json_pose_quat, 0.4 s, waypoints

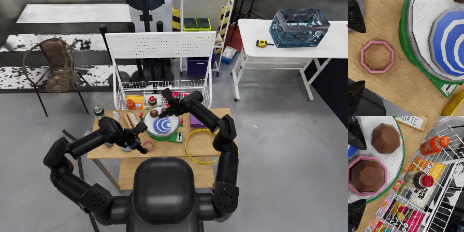R 638 2 202, 43 33 -84, 60 -80 0, 83. L 424 135 148, 24 -34 -91, -81 -59 1, 82. Camera -147 -31 1361, 54 -1 -84, -2 -100 1
{"right": {"position": [0.638, 0.002, 0.202], "rotation": [0.090, -0.911, -0.300, -0.268], "gripper": 0.083}, "left": {"position": [0.424, 0.135, 0.148], "rotation": [0.101, 0.871, -0.444, 0.188], "gripper": 0.082}}

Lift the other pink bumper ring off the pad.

{"right": {"position": [0.640, 0.001, 0.200], "rotation": [0.089, -0.912, -0.297, -0.268]}, "left": {"position": [0.425, 0.137, 0.153], "rotation": [0.099, 0.870, -0.444, 0.191]}}
